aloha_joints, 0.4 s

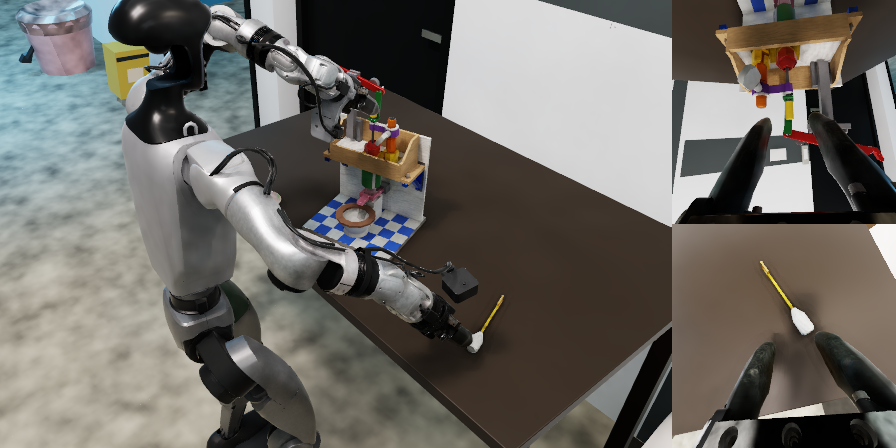R joints -5 -76 32 18 78 16 9, 268 -386 46, 64 -7 -77, -5 -100 5, 44. L joints -140 14 -114 12 -4 10 -73, 345 -28 290, 75 24 -62, -31 95 -1, 40. Camera -293 -829 783, 47 65 -60, 81 -58 0
[-2.446, 0.249, -1.982, 0.205, -0.062, 0.180, -1.270, 0.56, -0.093, -1.335, 0.555, 0.322, 1.358, 0.280, 0.150, 0.62]

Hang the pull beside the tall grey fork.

[-2.446, 0.249, -1.982, 0.205, -0.062, 0.180, -1.270, 0.57, -0.101, -1.286, 0.545, 0.423, 1.370, 0.214, 0.172, 0.62]
